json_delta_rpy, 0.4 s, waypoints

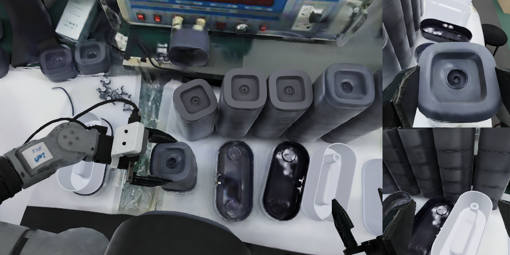R 166 -273 178, 88 39 -28, 39 -92 -6, 80. L 178 62 164, 6 -92 -38, -98 -13 16, 70. Camera 105 10 708, 25 4 -97, 18 -98 0

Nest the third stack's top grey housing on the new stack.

{"right": {"position": {"x": 0.0, "y": 0.0, "z": 0.1}}, "left": {"position": {"x": 0.7, "y": 2.7, "z": -6.0}, "rotation": {"roll": -0.1, "pitch": -0.2, "yaw": -0.1}, "grip": 0.75}}
